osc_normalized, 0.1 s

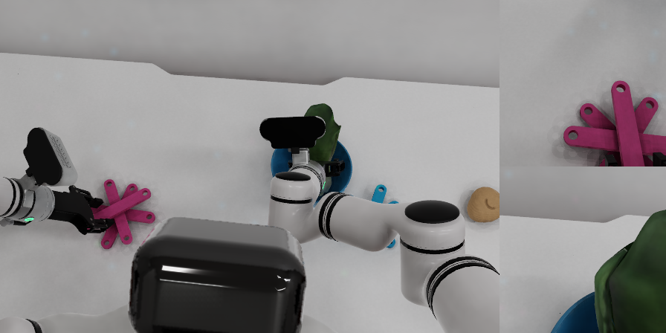R 475 -107 51, 60 -16 -78, -2 -98 19, 62. L 343 270 49, 30 -41 -86, -81 -59 0, 39. Camera -74 -33 1055, 47 4 -88, 9 -100 0

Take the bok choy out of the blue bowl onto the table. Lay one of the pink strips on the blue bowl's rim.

[-0.002, 0.003, 0.003, -0.001, -0.001, -0.004, 0.30, 0.000, 0.000, 0.000, 0.000, 0.000, 0.000, 0.72]
